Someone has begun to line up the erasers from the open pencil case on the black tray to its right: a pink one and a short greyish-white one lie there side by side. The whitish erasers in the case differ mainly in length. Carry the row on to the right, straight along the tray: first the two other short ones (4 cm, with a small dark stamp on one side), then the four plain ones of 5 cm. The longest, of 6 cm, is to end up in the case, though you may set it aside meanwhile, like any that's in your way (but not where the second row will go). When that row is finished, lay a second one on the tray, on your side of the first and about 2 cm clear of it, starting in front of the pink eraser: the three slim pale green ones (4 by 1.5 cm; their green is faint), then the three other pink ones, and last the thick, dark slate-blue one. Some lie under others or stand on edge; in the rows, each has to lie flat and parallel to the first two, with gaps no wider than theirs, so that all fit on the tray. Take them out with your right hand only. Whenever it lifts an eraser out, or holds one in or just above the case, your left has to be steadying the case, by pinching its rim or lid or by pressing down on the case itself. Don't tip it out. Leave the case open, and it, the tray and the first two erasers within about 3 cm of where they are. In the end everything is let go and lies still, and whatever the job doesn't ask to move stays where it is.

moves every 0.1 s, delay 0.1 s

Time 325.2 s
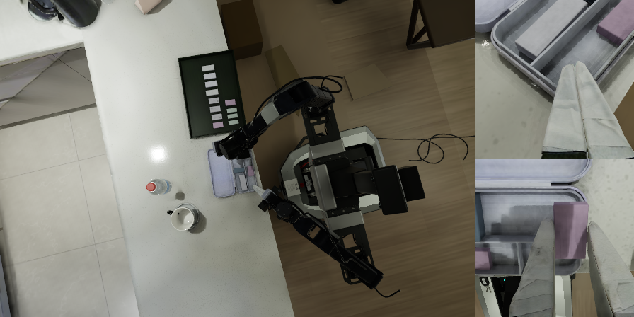C585 R500798289474596496481499598021 L521806248429541557563500578000

R500499523 L504508498
R500500527 L504508498
R499500538499502499500 L504508498
R500500524 L504508498
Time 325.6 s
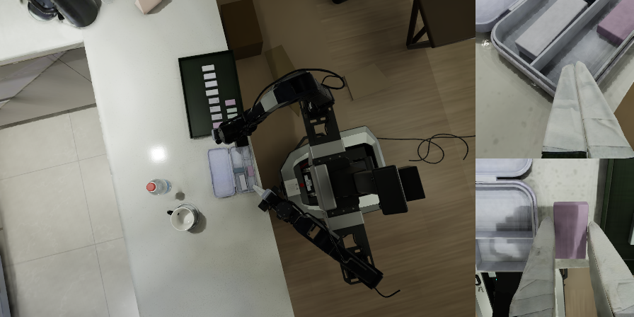C585 R499798301474596496482499598021 L521806248429541557563500578000

R500500522 L504508498
R499500527 L504508498
R497500537 L504508498
R497501538 L504508498
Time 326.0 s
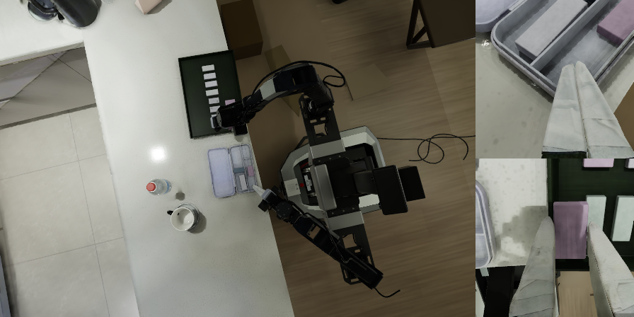C585 R498798312474597497482499598021 L521806248429541557563500578000

R497501536 L504508498
R497501536498502499500 L504508498
R496501536 L504508498
R496503535 L504508498
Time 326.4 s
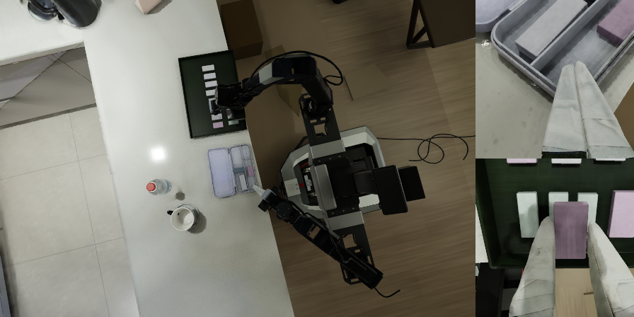C585 R497798327474597497483499599021 L521806248429541557563500578000

R496503532 L504508498
R498503519 L504508498
R498504514 L504508498
R498505512 L504508498
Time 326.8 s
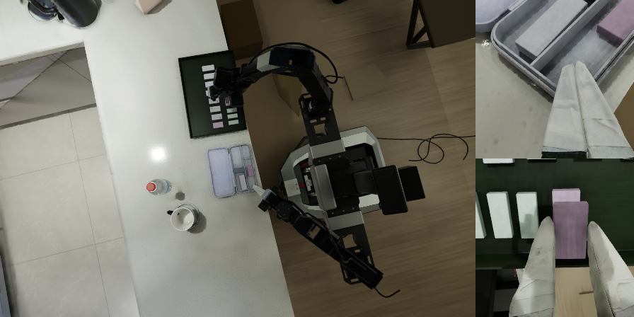C585 R495799338474597497485499599021 L521806248429541557563500578000

R498506514 L504508498
R499505512 L504508498
R498503508 L504508498
R498503505499500501500 L504508498
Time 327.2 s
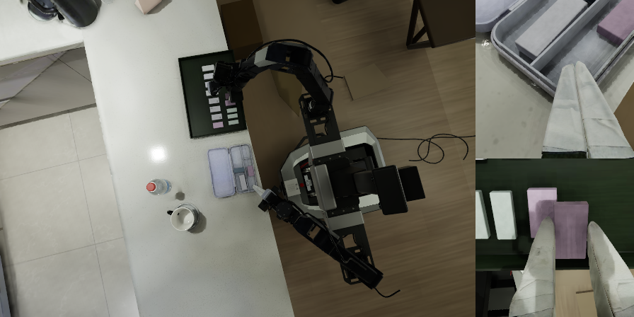C585 R495801344475597497485499599021 L521806248429541557563500578000

R498504504 L504508498
R499506503 L504508498
R501507504 L504508498
R501506503 L504508498
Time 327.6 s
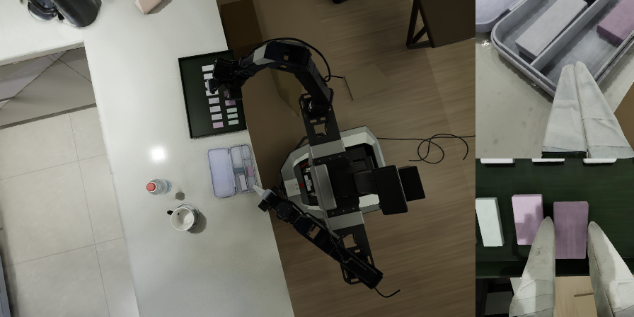C585 R494802346474596498485498599021 L521806248429541557563500578000

R501504500 L504508498
R500502498 L504508498
R500501497 L504508498
R501501497 L504508498
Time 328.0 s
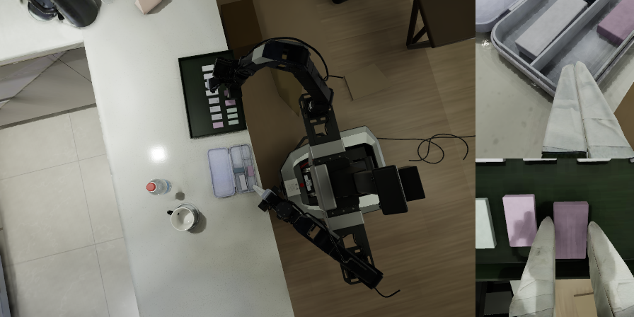C585 R494803347474597498486499599021 L521806248429541557563500578000

R501500497 L504508498
R501500497 L504508498
R501500497 L504508498
R501501497 L504508498
R501501497 L504508498
L504508498
L504508498
R499504497499499499500 L504508498
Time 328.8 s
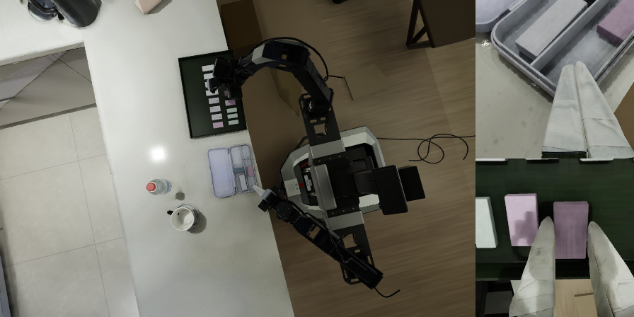C585 R494803347474597497485499599021 L521806248429541557563500578000

R498509497499500498500 L504508498
R499510497 L504508498
R499508498500500498500 L504508498
R499505499 L504508498
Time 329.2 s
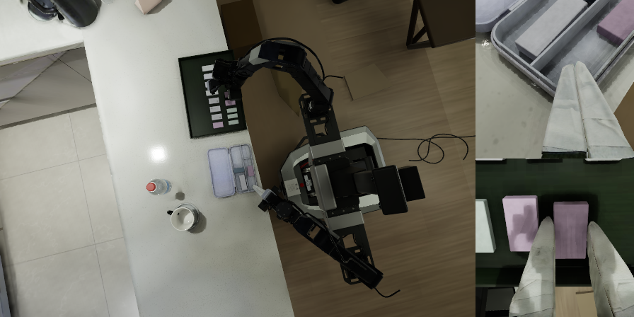C585 R495806346476597496485501599021 L521806248429541557563500578000

R498504499 L504508498
R499503500500500500514 L504508498
R499501500500500500506 L504508498
L504508498
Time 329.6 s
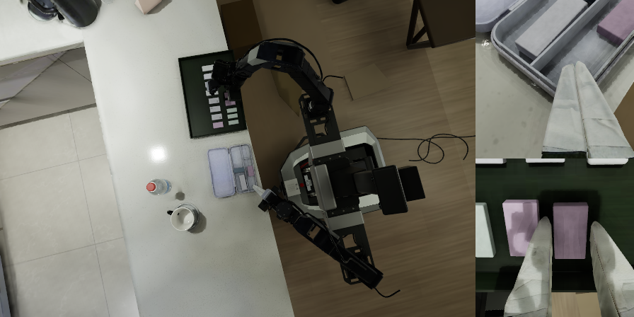C585 R494807346477597496484501599027 L521806248429541557563500578000

L504508498
L504508498
L504508498
L504508498
R498488500 L504508498
R496476500 L504508498
